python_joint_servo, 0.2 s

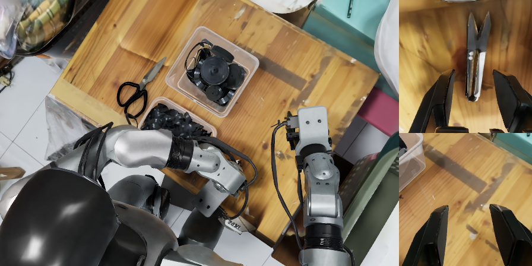R joints -23 -84 28 -5 74 18 14, 316 -249 113, 69 31 -66, 41 -91 0, 38. L joints -96 -19 -102 44 7 -25 -67, 142 -145 27, -5 2 -100, 38 92 -1, 38. Camera 186 -147 905, 4 11 -99, 31 -95 -9
right.servo_j([-0.409, -1.474, 0.485, -0.087, 1.298, 0.312, 0.244])
right.gripper.move(0.038)
left.servo_j([-1.678, -0.335, -1.772, 0.769, 0.115, -0.432, -1.171])
left.gripper.move(0.038)

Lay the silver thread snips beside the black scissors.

right.gripper.move(0.039)
left.servo_j([-1.651, -0.347, -1.795, 0.813, 0.129, -0.466, -1.148])
left.gripper.move(0.037)
